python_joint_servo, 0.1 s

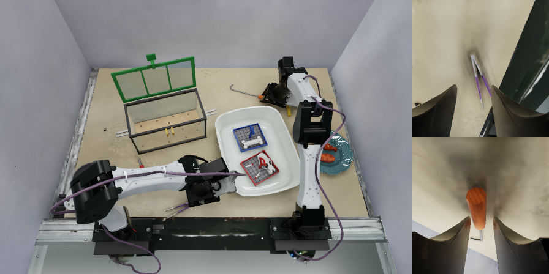R joints 1 146 126 -55 -7 112, 561 -247 15, 24 11 -97, -92 36 -19, 30. L joints -69 91 58 -48 2 12, 103 54 61, 3 -17 -98, -98 -17 0, 44. Camera -150 22 976, 47 0 -88, -1 -100 0
right.servo_j([0.010, 2.550, 2.193, -0.964, -0.114, 1.950])
right.gripper.move(0.030)
left.servo_j([-1.196, 1.588, 1.020, -0.830, 0.033, 0.206])
left.gripper.move(0.044)

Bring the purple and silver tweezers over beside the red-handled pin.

right.servo_j([0.006, 2.555, 2.198, -0.985, -0.115, 1.946])
right.gripper.move(0.032)
